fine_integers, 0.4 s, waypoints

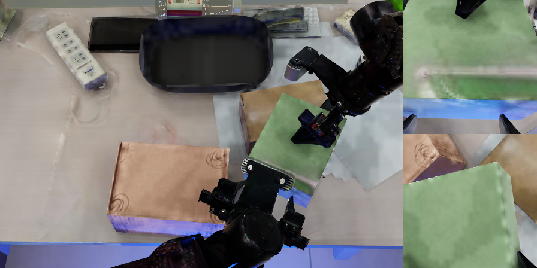R 320 -188 195, -2 50 -86, 67 -63 -38, 88. L 229 -102 169, 69 -49 -54, -57 -82 2, 67. Camera 1 0 851, 45 -1 -89, -11 -99 -4
31992,-18785,19457,-24525,-9567,-2360,8780,22912,-10213,16912,24089,-7317,13057,6657

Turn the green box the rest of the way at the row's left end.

35228,-13039,22761,-23698,-6343,-1719,8780,32885,-7165,22016,21510,-10205,12775,6558
